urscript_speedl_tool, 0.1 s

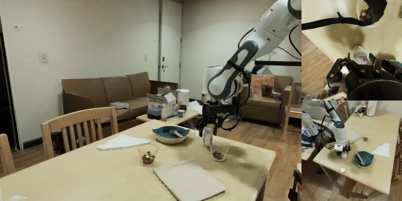R 294 406 969, 0 100 1, -97 0 -26, 75. Camera 459, 0 23 97, 100 -1 0

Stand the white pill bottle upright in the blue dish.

speedl(in_tool([0.006, 0.001, -0.002, 0.03, -0.01, 0.02]), a=5)
rq_move(152)
